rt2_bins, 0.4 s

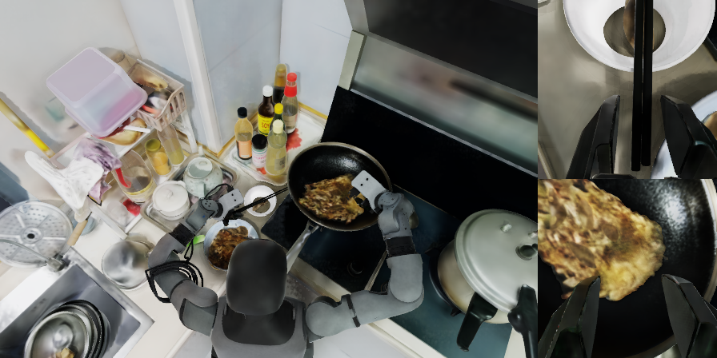R 354 -263 213, 61 23 -75, 66 -67 33, 41. L 358 107 34, 37 -55 -75, -87 -50 -7, 30. Camera -115 -16 1017, 53 3 -85, 7 -100 1

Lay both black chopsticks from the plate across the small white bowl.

0 128 128 128 128 128 128 125 119 143 185 128 127 128 160
